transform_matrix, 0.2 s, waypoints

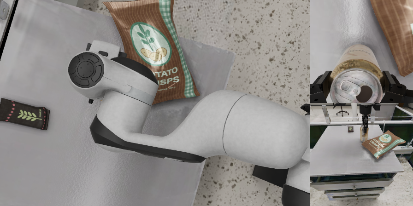R 705 -53 103, 0 0 -100, -100 -4 0, 63. Camera 547 23 1289, 2 -6 -100, -95 -30 0
matrix: 0.035 -0.999 -0.005 0.705 -0.999 -0.035 0.004 -0.053 -0.004 0.004 -1.000 0.103; gripper: 0.063

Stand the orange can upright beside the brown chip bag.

matrix: 0.035 -0.999 -0.002 0.706 -0.999 -0.035 0.000 -0.053 0.000 0.002 -1.000 0.100
